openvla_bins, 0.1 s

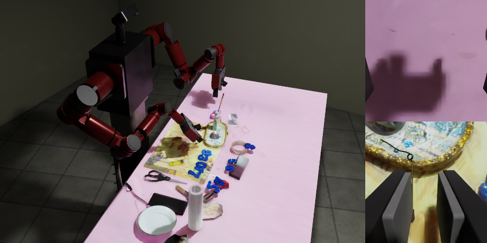R 86 88 2042, 59 56 58, 27 54 -79, 16. L 209 -180 2323, -1 83 56, -33 52 -78, 78. Camera 1276, 0 -83 -56

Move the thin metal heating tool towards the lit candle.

130 128 131 128 128 128 42 128 128 128 128 128 128 254
